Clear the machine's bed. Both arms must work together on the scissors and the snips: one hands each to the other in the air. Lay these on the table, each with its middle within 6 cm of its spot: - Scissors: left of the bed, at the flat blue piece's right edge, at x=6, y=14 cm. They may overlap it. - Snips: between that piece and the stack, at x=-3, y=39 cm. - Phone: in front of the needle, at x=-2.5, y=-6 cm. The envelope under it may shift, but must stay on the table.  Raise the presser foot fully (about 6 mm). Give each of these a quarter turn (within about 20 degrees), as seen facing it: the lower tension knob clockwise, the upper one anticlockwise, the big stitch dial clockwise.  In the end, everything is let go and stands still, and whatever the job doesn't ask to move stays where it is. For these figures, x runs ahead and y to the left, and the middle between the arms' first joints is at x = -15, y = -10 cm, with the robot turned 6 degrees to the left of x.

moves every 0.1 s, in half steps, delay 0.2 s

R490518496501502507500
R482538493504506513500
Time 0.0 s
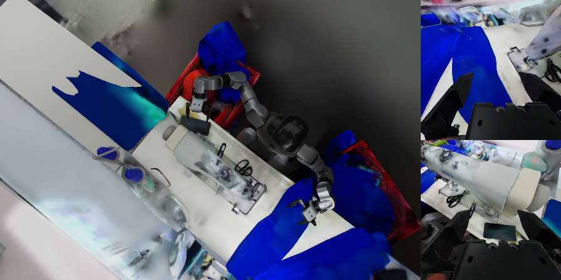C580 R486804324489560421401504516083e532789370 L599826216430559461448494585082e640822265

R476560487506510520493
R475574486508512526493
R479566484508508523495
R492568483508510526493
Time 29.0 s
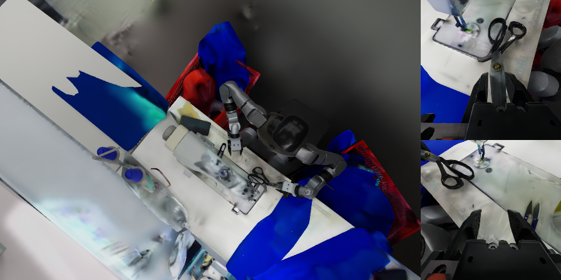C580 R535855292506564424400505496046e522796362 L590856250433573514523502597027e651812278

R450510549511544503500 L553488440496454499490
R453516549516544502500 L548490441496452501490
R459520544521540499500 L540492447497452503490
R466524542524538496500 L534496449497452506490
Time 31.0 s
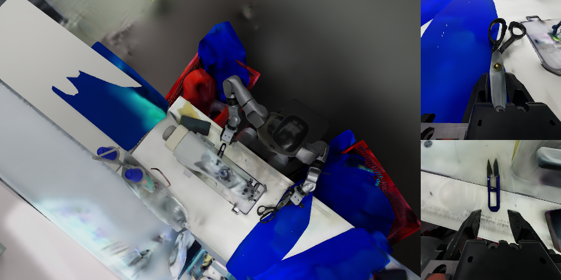C580 R522861308474577442409500541046e526790366 L599863228441559445431498572027e640827296

L503510503
Re493496493 L504508504
Re493496493 L504506504500500497517
L504506504501500496517
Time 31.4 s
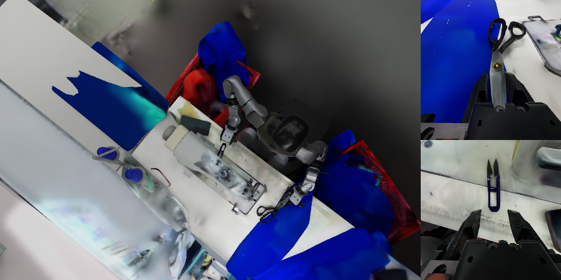C580 R522860308474577442409501541046e525790365 L599864227441558444430497571027e639828296

L504508504501500496513
L506508506
L506506503
L506504503
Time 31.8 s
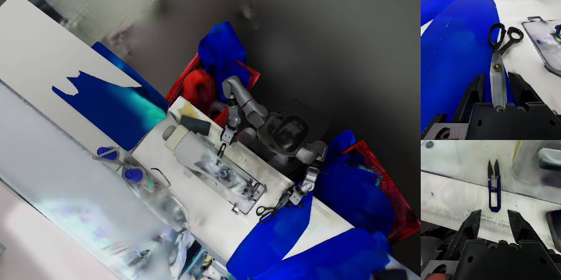C580 R522860308475577442409501541046e525790365 L598864227441558443430498571042e639828296

L503504500
L501502501
hold
hold
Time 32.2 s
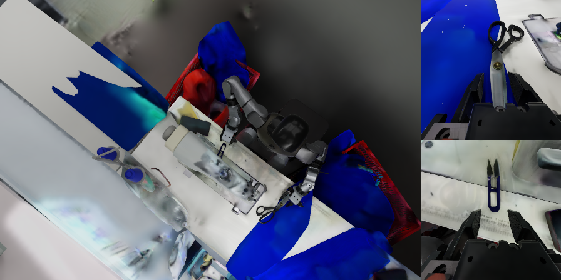C580 R522860308474577442409501541046e525790365 L599864228442558444430498571042e639828297

hold
hold
hold
hold
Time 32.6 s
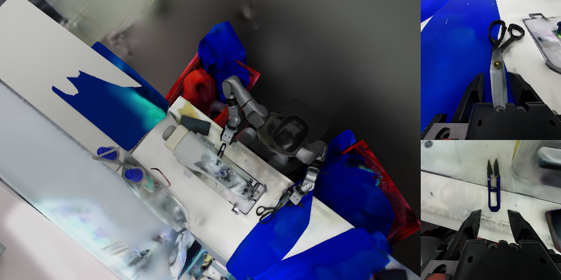C580 R522860308475577442409501541046e525790365 L599865228442559444430498571042e639828297

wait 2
R493512487499500501500
R489524474
R490534473500500500500
R496536484
R500524494
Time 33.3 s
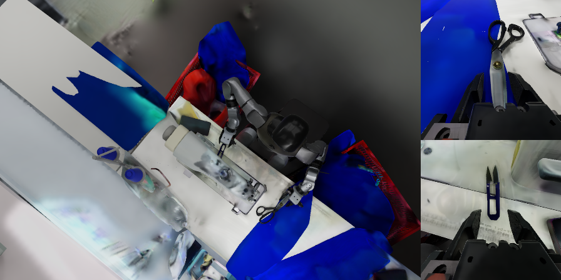C580 R520862304473575439409500541046e525794365 L599865228442559444430498571042e639828297

R501514501
R503506503
R503504503
R501504504503500500460 L500476500
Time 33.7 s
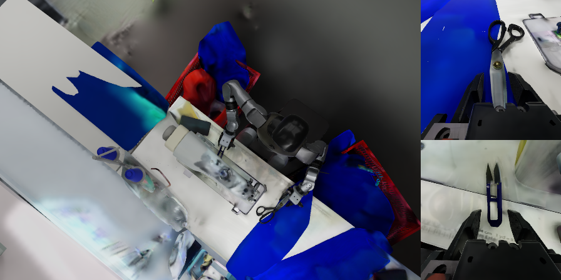C580 R519865302473575440409500541046e525800364 L599865228442559444430498571042e639828297

R501504504503500500460 L500452500500502500500
R500504506501500501469 L501444507500518500500
R500504506501500501476 L500452517500532503500
R506486497499488501476 L498462524501542501500
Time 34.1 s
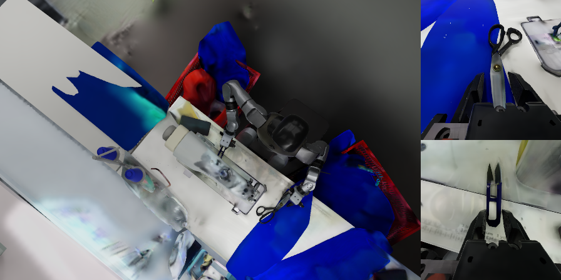C580 R520865302474575440409501541026e525799364 L599860228442559445431500573042e641826296

R513468490494476503476 L496462524497544503500
R523460478492464500490 L496464524499544501500
R529454455484460498490 L494466525499542501500
R533462448489458497490 L490464527497544500500
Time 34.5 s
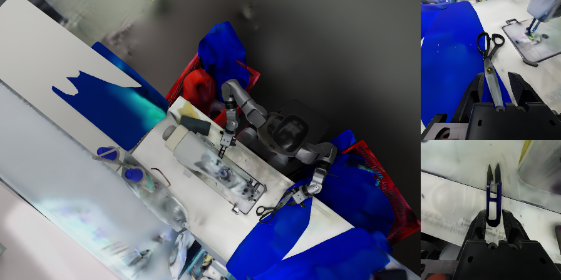C580 R521864303479577439406500533026e524796364 L599854232430560461452501588042e647821293

R539470448492456497490 L488466531499544499500
R541478451496456496490 L481466535499544499500
R548486458500456494490 L477468537500542497500
R553490459501456493490 L467470541500544497500
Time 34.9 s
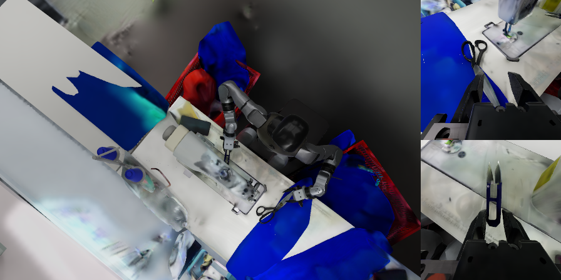C580 R526858295496573432400502508026e520794360 L597848238424562481478502598042e650816289

R557492461503456494490 L462474544499544496500
R558496465504456496490 L460484542500540497506
R560496464504456496490 L460490539503534497506
R562498464504456499490 L459498538504536499506
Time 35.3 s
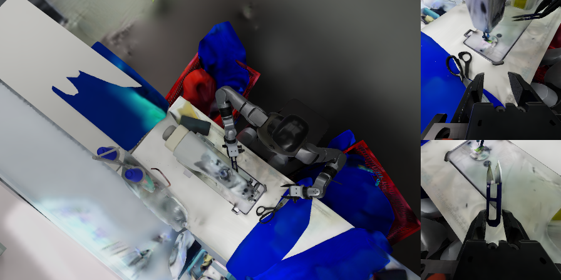C580 R534856286516573433402505482026e516800355 L591844245424565502506504600043e652813282

R564498462503456500490 L456502541506540497500
R565502469506456503490 L459510541507544499500
R568500469506458503490 L464514535507544499500
R541500479504474504490 L480512520506526500500
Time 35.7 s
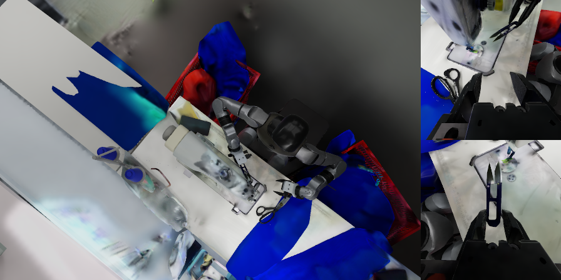C580 R545855278534573441410506456026e513809344 L583843252428566521530503595049e650812274

R535502485503478506490 L487512513504522499500
R537498483500480506490 L490510510503522500500
R543490475497478506490 L487508507501522501500
R531494480500482506490 L491508506503518500500
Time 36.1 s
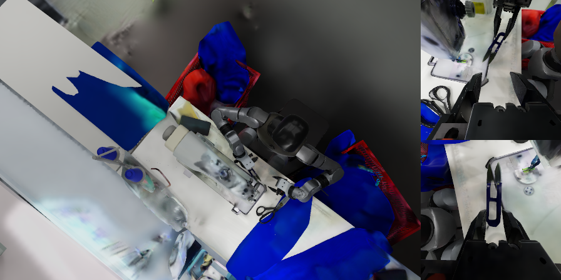C580 R554856274543575450420506440026e512814333 L578845257433565536548500588049e647813267

R526496486500486503490 L493506504503516500500
R521494487497490503490 L494506500501516501500
R518492487497492503490 L494504500501514501500
R517488486494492503490 L496502499499510501500
